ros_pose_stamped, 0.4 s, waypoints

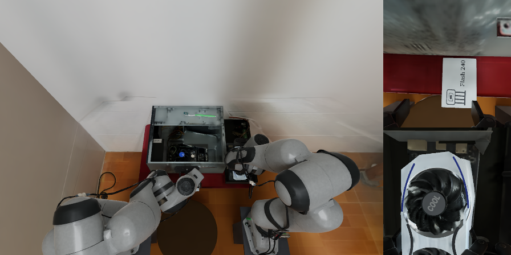R 314 -260 29, 2 10 -99, -2 -99 -10, 83. L 177 39 67, 24 0 -97, 1 -100 0, 89. Camera -89 17 1222, 48 0 -88, 0 -100 0
right_pose: {position: {x: 0.3142, y: -0.2604, z: 0.0287}, orientation: {x: -0.999, y: 0.011, z: -0.012, w: 0.050}}
right_gripper: {position: 0.0830}
left_pose: {position: {x: 0.1775, y: 0.0391, z: 0.0674}, orientation: {x: -0.992, y: -0.004, z: -0.122, w: 0.001}}
left_gripper: {position: 0.0889}

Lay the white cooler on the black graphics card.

right_pose: {position: {x: 0.3205, y: -0.2546, z: 0.0188}, orientation: {x: -0.998, y: 0.005, z: -0.014, w: 0.055}}
right_gripper: {position: 0.0429}
left_pose: {position: {x: 0.1775, y: 0.0390, z: 0.0674}, orientation: {x: -0.993, y: -0.004, z: -0.122, w: 0.000}}
left_gripper: {position: 0.0893}
